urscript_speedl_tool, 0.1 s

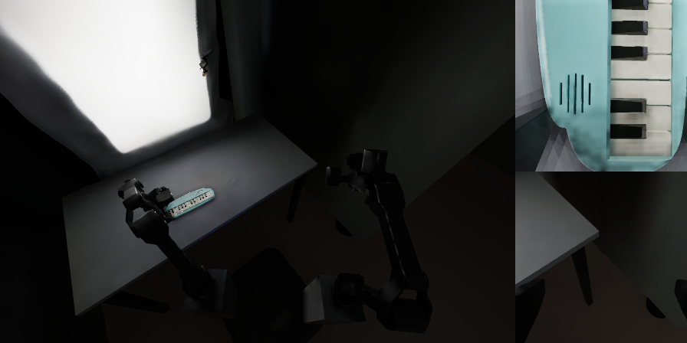R 318 583 449, 5 64 77, 100 1 -7, 86. L -417 847 435, 31 93 18, 53 -1 -85, 77. Camera 863, -1 78 62, 100 1 0

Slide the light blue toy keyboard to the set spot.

speedl(in_tool([0.000, 0.000, 0.000, 0.00, 0.00, 0.00]), a=5) # right
rq_move(0) # right
speedl(in_tool([0.021, -0.017, 0.000, 0.03, 0.01, 0.02]), a=5) # left
rq_move(147) # left
